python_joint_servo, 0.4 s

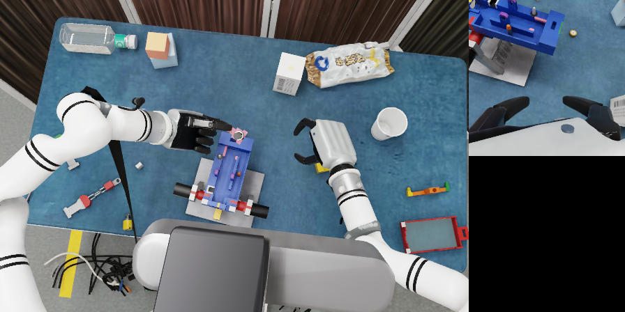R joints 42 -73 26 -110 -30 47 -28, 447 -129 168, -1 66 -75, 99 13 10, 39, tips -10 70 130, -9 130 136, -15 88 81, -33 87 76, -52 92 73. L joints -56 -81 -78 -79 -93 70 67, 436 17 264, 6 -100 3, 29 -1 -96, 15, tips -7 79 136, -5 118 142, 6 89 89, 23 90 84, 42 97 82. Camera 197 -20 1105, 21 3 -98, 13 -99 0
right.servo_j([0.734, -1.266, 0.453, -1.919, -0.528, 0.816, -0.483])
right.gripper.move(0.039)
right.move_thumb(-0.010, 0.070, 0.130)
right.move_index(-0.009, 0.130, 0.136)
right.move_middle(-0.015, 0.088, 0.081)
right.move_ring(-0.033, 0.087, 0.076)
right.move_little(-0.052, 0.092, 0.073)
left.servo_j([-0.976, -1.416, -1.360, -1.375, -1.626, 1.223, 1.164])
left.gripper.move(0.015)
left.move_thumb(-0.007, 0.079, 0.136)
left.move_index(-0.005, 0.118, 0.142)
left.move_middle(0.006, 0.089, 0.089)
left.move_ring(0.023, 0.090, 0.084)
left.move_little(0.042, 0.097, 0.082)

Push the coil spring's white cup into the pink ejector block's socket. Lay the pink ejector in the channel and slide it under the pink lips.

right.servo_j([0.747, -1.244, 0.377, -1.865, -0.568, 0.779, -0.555])
right.gripper.move(0.045)
right.move_index(-0.009, 0.129, 0.136)
left.servo_j([-1.010, -1.364, -1.340, -1.478, -1.547, 1.222, 1.172])
left.gripper.move(0.000)
left.move_thumb(-0.007, 0.078, 0.136)
